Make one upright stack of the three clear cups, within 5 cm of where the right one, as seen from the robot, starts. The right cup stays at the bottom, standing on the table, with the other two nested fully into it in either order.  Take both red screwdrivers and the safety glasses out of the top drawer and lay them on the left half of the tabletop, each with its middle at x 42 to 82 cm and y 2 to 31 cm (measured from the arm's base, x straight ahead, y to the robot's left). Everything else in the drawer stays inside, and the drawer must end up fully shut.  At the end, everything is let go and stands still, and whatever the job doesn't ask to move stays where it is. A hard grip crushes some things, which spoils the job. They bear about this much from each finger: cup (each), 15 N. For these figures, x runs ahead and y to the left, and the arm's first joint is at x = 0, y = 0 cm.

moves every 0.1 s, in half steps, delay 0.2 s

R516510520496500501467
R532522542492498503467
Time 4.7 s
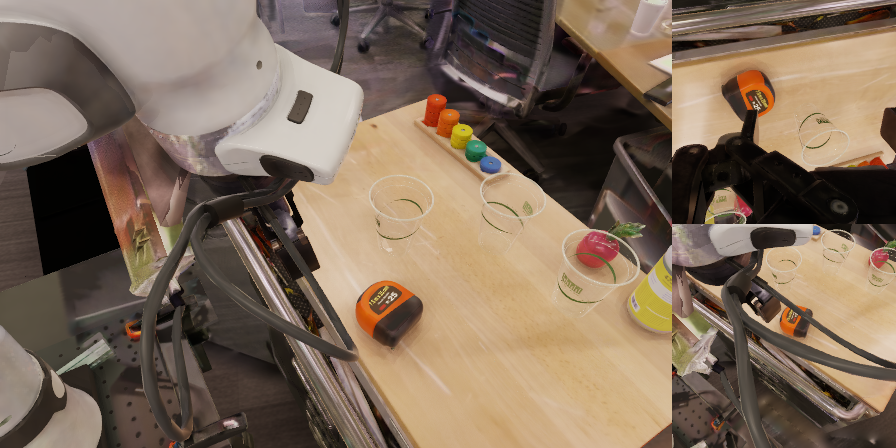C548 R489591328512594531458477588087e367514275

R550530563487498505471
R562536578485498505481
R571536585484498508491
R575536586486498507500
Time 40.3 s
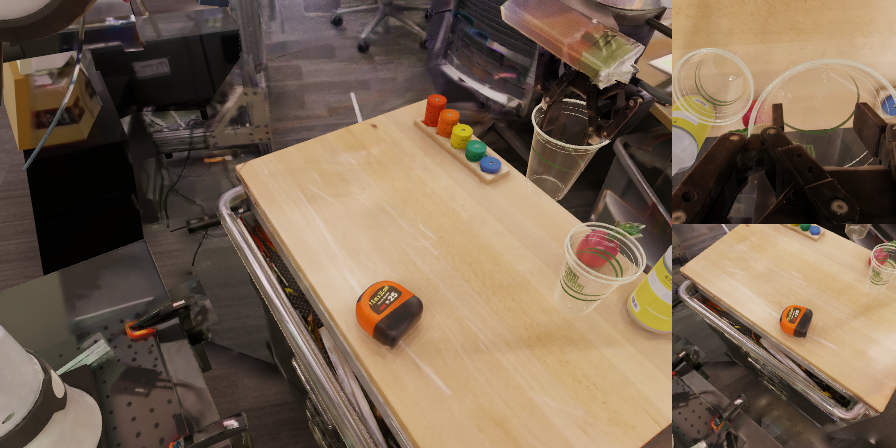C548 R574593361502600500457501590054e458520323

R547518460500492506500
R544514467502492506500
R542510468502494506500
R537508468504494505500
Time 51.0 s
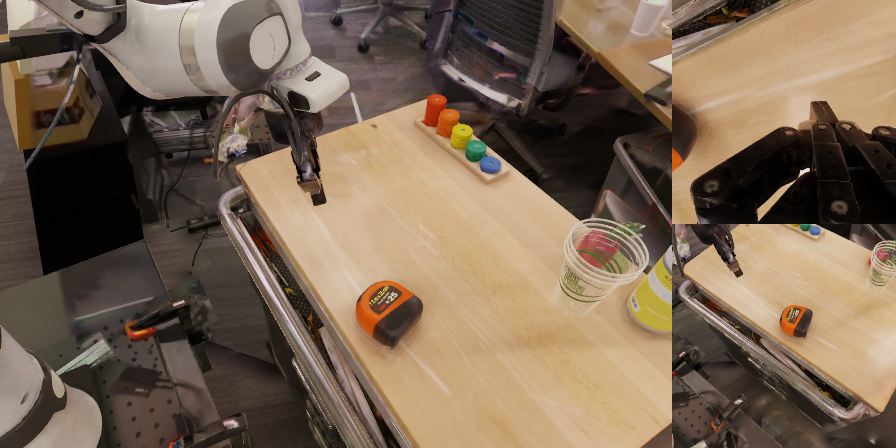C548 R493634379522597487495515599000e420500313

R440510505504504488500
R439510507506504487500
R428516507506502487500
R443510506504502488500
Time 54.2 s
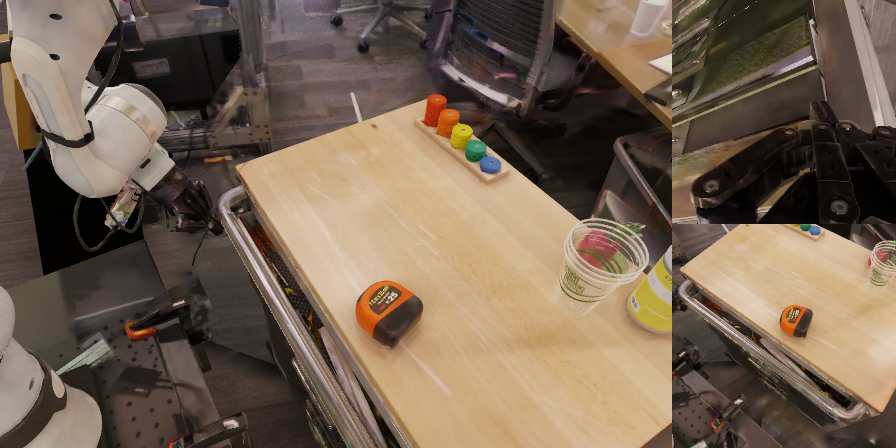C548 R445681406553584493508503600000e426523356

R541502532499498492500
R543502531499496492500
R542502529497496492500
R540500528497496492500
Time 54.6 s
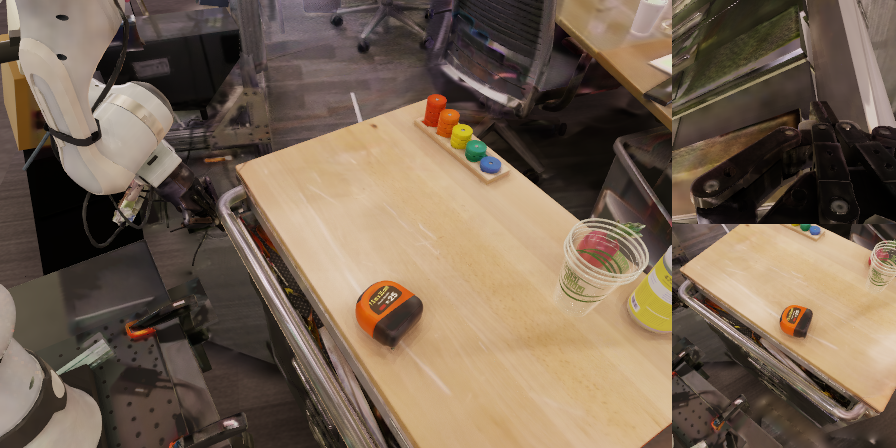C548 R448681408554584493509503600000e426524357

R535500526500496494500
R532500523500498494500
R529502521500498494500
R527502522500498494500
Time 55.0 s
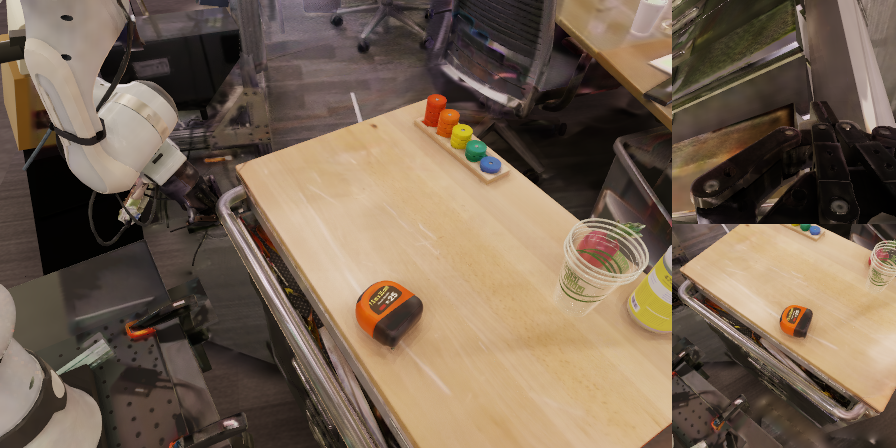C548 R449681409554584493508503600000e427525357

R527502522500498494500
R526502520498498494500
R523502517498498494500
R517500511
R509500507
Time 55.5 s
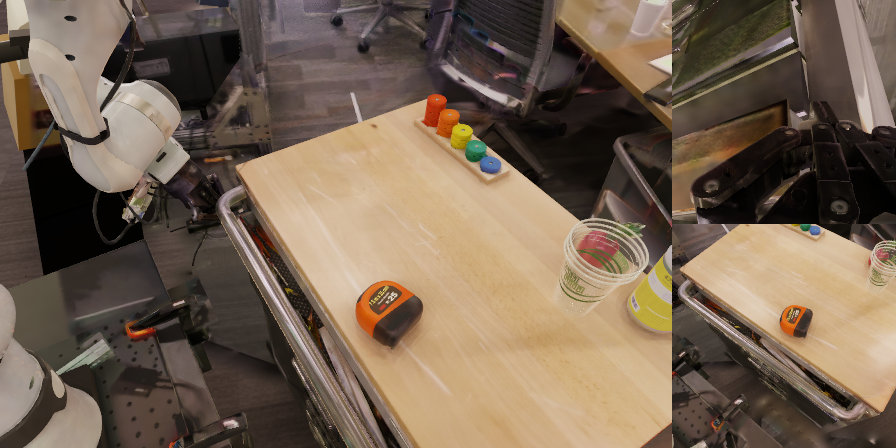C548 R452681411555583493508503600000e427525358

hold
hold
hold
R497496499
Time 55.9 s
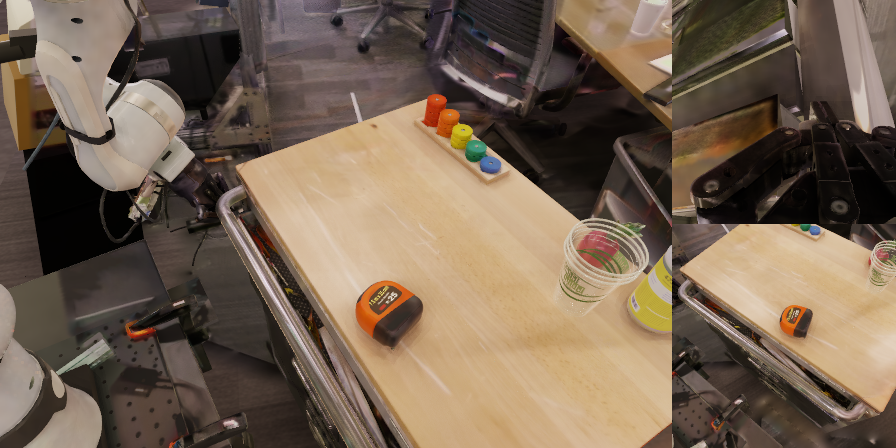C548 R453682412557582493508503600000e427526359

R497496499
R499498498
R499498498
R499498498
R499498498
R499498498
R499498498
R499498498
R499498498
R499498498
R499498498
R499498498
R505498485
R514498474
R520498461497502499500
R526498454497504497500
R525498453497506497500
R530500447494508496500
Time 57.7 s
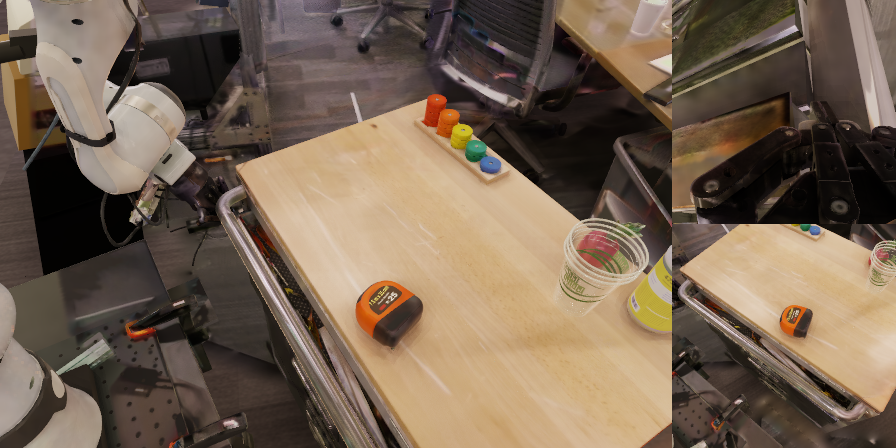C548 R454682409557581492507505600000e427526359

R516500437495508498500
R501500427494508500500
R485500418494508502500
R471500408494508502500e481474481
R461502403495510504500e478474480
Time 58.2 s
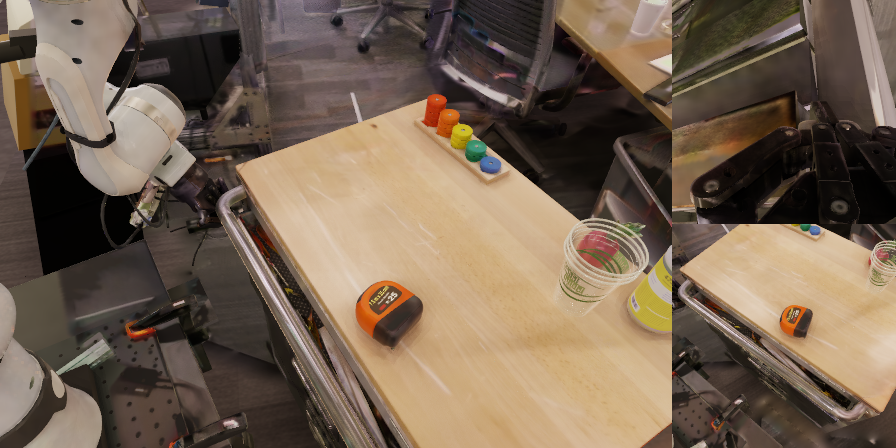C548 R453682409557582492506505600000e427526358

R453502398493510505500
R451502399494510506500
R453502398492510507500
R453502400493512509500
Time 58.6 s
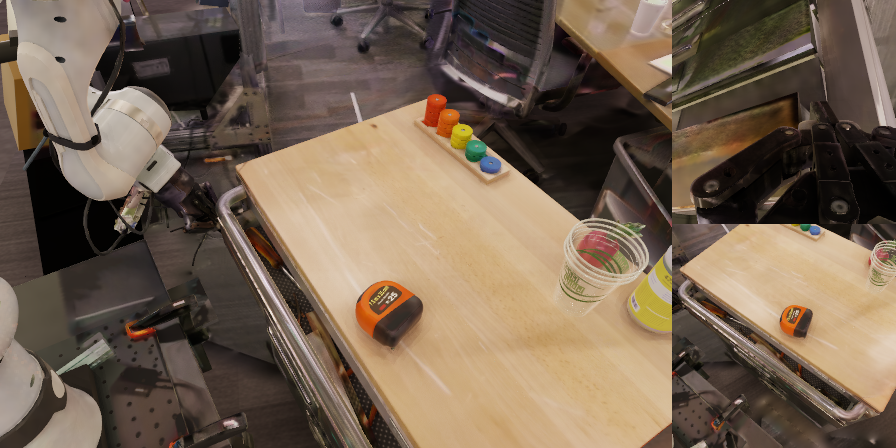C548 R446682404556582493505504600000e424524357

R455502399492512507500
R471502408492512507500
R474502410491512505500
R477502413493512505500e481480483
